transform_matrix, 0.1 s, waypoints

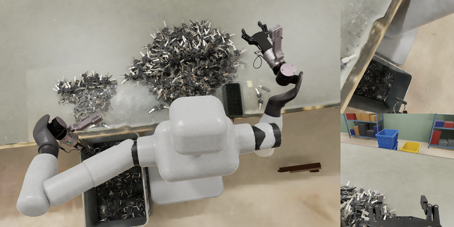R 466 -321 248, 93 28 -24, 29 -96 2, 71. L 48 436 64, -34 -32 -88, -77 -44 46, 23. Camera -52 95 1350, 18 -3 -98, -12 -99 0
right matrix: 0.224 0.291 0.930 0.466 0.090 -0.956 0.278 -0.321 0.970 0.022 -0.240 0.248; gripper: 0.071
left matrix: 0.540 -0.769 -0.342 0.048 -0.836 -0.443 -0.324 0.436 0.098 0.461 -0.882 0.064; gripper: 0.023

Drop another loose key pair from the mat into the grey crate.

left matrix: 0.537 -0.770 -0.345 0.040 -0.840 -0.451 -0.301 0.440 0.076 0.451 -0.889 0.060; gripper: 0.013
